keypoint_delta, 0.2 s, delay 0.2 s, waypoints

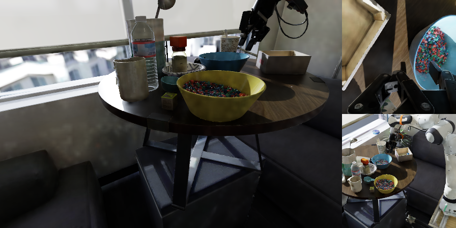R 274 83 665, -40 89 -20, -81 -45 -38, 44. Camera 177, -2 48 88, 100 4 0

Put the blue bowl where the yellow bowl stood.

R484538495494496499510507507
